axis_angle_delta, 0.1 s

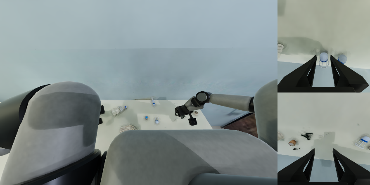R 381 -265 82, 17 5 -98, -25 97 1, 53. L 434 413 22, 38 14 -91, -37 93 -1, 41. Base. Camera 63 58 655, 70 1 -71, 0 -100 -1

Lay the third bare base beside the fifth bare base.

right position: 0.0 0.0 0.0; rotation: 0.68 -0.67 0.31 0.1; gripper: 5.4
left position: -0.1 -0.6 2.3; rotation: -0.55 -0.38 -0.74 0.5; gripper: 4.2
base: 0.0 0.0 0.0
